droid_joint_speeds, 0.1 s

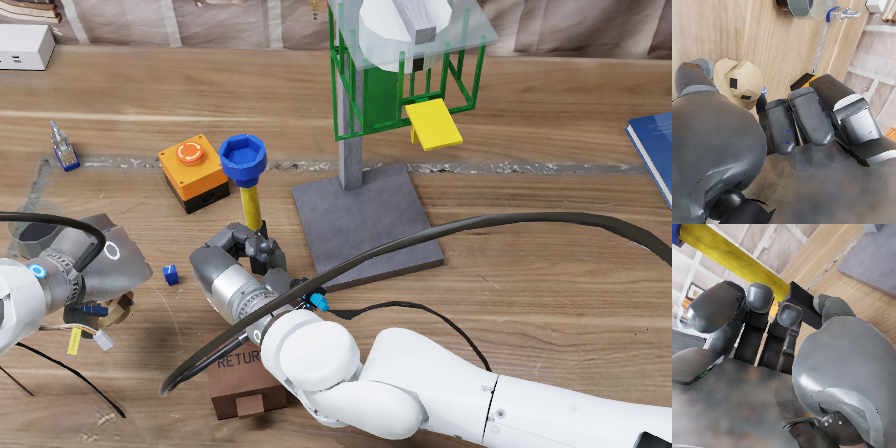R joints -16 -21 -80 -96 -134 17 31, 563 145 99, 96 -17 -21, -18 -98 -4, 19, tips -45 -146 237, -46 -176 237, -11 -127 172, 11 -127 167, 23 -134 139. L joints 76 69 -3 -127 62 -13 -33, 456 310 117, 26 53 -81, 91 -41 3, 53, tips -78 134 221, -79 202 222, -32 148 128, -13 150 125, 2 166 111. Camera -5 -6 892, 60 6 -80, 7 -100 -2

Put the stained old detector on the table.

[0.00, 0.00, 0.00, 0.00, 0.00, 0.00, 0.00, 1.00, 0.000, 0.000, 0.000, 0.000, 0.000, 0.000, 0.000, 0.000, 0.000, 0.000, 0.000, 0.000, 0.000, 0.000, 0.000, 0.22, 0.09, 0.15, -0.08, 0.89, 0.03, 0.34, 0.64, 0.000, 0.000, 0.000, 0.000, 0.000, 0.000, 0.000, 0.000, 0.000, 0.000, 0.000, 0.000, 0.000, 0.000, 0.000]
